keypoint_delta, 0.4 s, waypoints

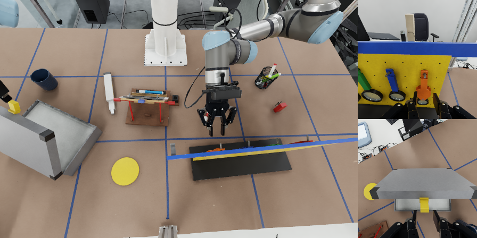R -530 465 278, -6 99 -15, -92 1 40, 40. L 163 558 202, 8 64 -76, -99 0 -11, 40. Camera 804, 4 91 41, 100 -5 0

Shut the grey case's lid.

R496553491504502501495501506 L500500500505500500496500499
